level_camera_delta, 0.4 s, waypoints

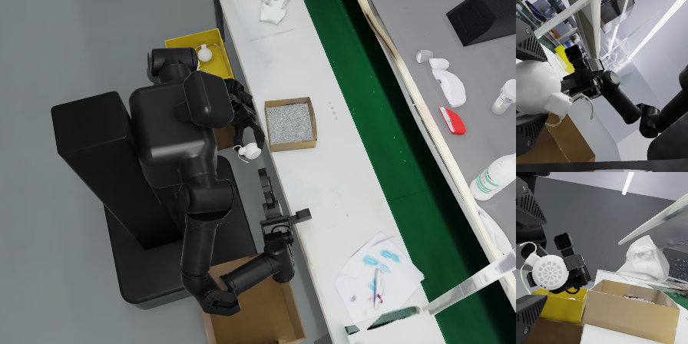R 21 1598 660, -21 1 98, 18 98 3, 85. L -21 1626 756, 25 -6 -97, -80 55 -24, 65. Camera 1721, 0 92 38, 100 0 0

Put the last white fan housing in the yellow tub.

R528487455503513503501 L484509560520493501475
